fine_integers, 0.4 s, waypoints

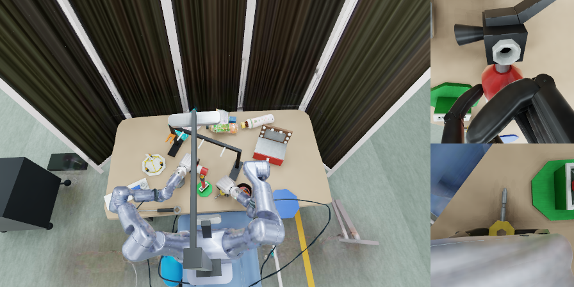R 287 -90 35, -16 21 -97, 78 62 0, 32, tips -12 91 131, -25 113 151, -27 73 96, -43 81 86, -57 79 69. L 435 58 57, -8 -49 -87, 89 -43 16, 44, tips 22 82 129, 44 117 146, 37 72 85, 53 78 76, 67 77 62. Camera -114 -38 1331, 48 -2 -88, -6 -100 -1
28674,-8955,3544,-12638,-26089,-1684,3240,-1153,9108,13138,-2460,11302,15053,-2692,7258,9636,-4332,8084,8624,-5669,7908,6937,43502,5840,5682,23219,13880,-4686,4381,2216,8232,12868,4423,11678,14570,3721,7197,8549,5304,7832,7634,6690,7685,6231

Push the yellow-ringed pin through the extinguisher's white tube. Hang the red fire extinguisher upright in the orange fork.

31399,-10313,9264,-10275,-27387,-3986,0,-1153,9107,13141,-2460,11302,15054,-2692,7258,9636,-4331,8084,8620,-5669,7908,6937,42521,9516,10125,24703,11103,-2026,0,2229,8206,12900,4422,11610,14553,3720,7197,8549,5304,7832,7634,6690,7685,6231
